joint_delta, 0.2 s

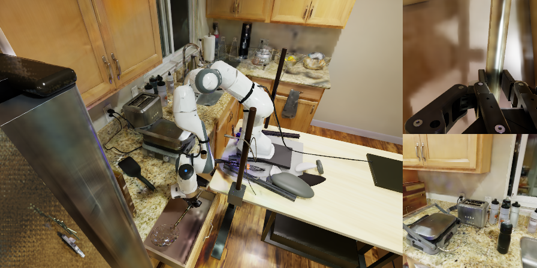R joints 29 52 28 -123 -67 149 34, 200 412 -54, 2 -14 -99, -98 19 -5, 20. Camera -88 961 964, 29 -71 -64, -92 -38 0

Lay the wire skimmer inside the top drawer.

R532585462572495530581480
